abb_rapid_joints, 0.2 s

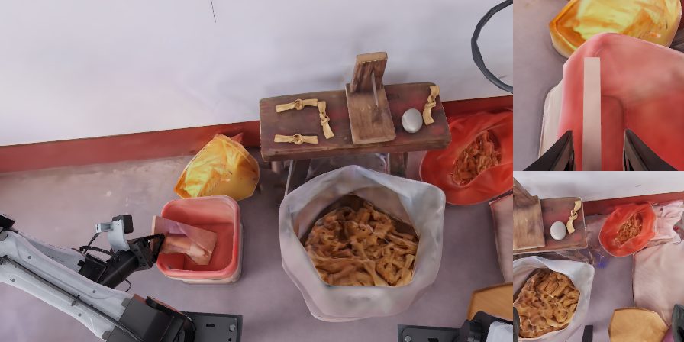R joints -13 76 99 -83 -7 -12, 275 -276 736, 50 0 -87, 1 -100 0, 98. L joints 66 157 47 19 50 51, 213 390 213, 70 -32 -64, 5 -87 49, 33. Camera 3 6 1135, 39 14 -91, 6 -99 -13
T_ROB_R: MoveAbsJ [-13.3,76.1,98.6,-83.2,-6.7,-12.1], vmax, fine, tool0;
T_ROB_R: g_MoveTo 98.2;
T_ROB_L: MoveAbsJ [65.8,156.6,46.6,19.4,49.8,51.4], vmax, fine, tool0;
T_ROB_L: g_MoveTo 33.4;

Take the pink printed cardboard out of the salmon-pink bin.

T_ROB_L: MoveAbsJ [65.2,156.5,46.2,21.7,49.6,49.9], vmax, fine, tool0;
T_ROB_L: g_MoveTo 0.0;
